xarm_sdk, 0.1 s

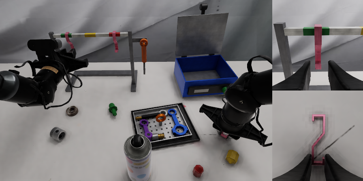R 322 -248 19, 20 -16 -97, -66 -75 -1, 17. L 541 233 176, 100 -3 -8, -3 -100 0, 25. Camera 16 -12 480, 73 4 -68, 1 -100 -5
right.set_servo_cartesian([322.2, -247.9, 18.6, -179.2, -15.1, -41.7])
right.set_gripper_position(147)
left.set_servo_cartesian([540.9, 233.3, 175.9, -178.3, -85.3, -3.5])
left.set_gripper_position(212)

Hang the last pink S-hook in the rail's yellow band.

right.set_servo_cartesian([321.9, -245.3, 38.4, -179.3, -14.8, -41.2])
right.set_gripper_position(63)
left.set_servo_cartesian([533.4, 222.6, 173.1, -125.2, -81.8, -59.1])
left.set_gripper_position(216)
